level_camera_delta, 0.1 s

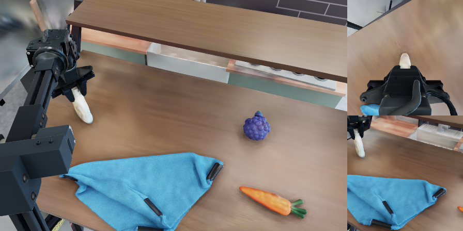R -213 473 435, -9 99 12, 76 -1 65, 21. Camera 556, 0 79 62, 100 0 0

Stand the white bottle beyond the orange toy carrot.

R504490498500501500488
